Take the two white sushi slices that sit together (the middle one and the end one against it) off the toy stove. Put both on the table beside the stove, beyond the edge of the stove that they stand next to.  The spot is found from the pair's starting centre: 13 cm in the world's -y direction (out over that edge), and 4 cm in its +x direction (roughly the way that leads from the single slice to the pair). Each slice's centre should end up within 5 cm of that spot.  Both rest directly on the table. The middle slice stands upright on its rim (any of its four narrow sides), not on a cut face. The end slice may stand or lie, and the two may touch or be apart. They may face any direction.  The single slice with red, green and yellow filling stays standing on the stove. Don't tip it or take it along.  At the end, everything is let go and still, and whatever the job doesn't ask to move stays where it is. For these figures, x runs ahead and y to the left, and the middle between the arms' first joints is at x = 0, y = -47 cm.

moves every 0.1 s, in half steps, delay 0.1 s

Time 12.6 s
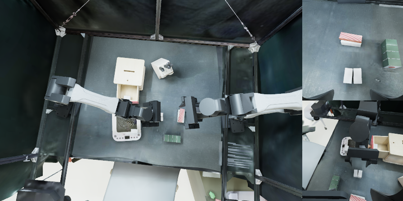C580 R531700273424565493490500600074 L503749279569572501502500400074

hold
hold
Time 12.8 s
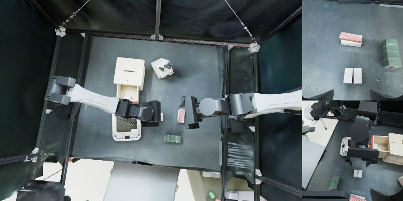C580 R531700273424565493490500600074 L503749279569572501502500400074

hold
hold
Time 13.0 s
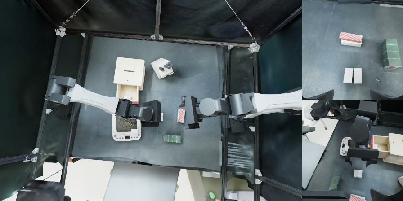C580 R531700273424565493490500600074 L503749279569572501502500400074

hold
hold
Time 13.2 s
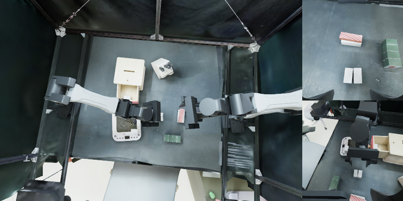C580 R531700273424565493490500600074 L502749279569572501502500400074

hold
hold
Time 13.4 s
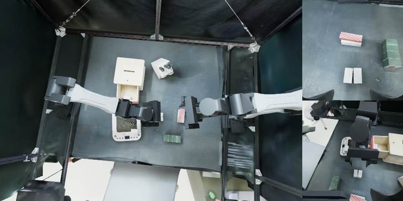C580 R531700273424565493490500600074 L502749279569572501502500400074

hold
hold
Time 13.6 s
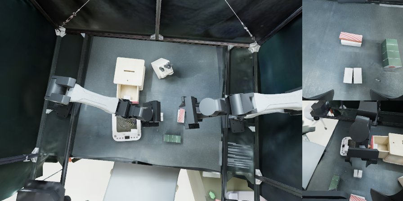C580 R531700273424565493490500600074 L502749279569572501502500400074

hold
hold
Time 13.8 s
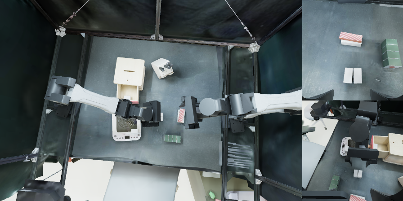C580 R531700273424565493490500600074 L502749279569572501502500400074

done
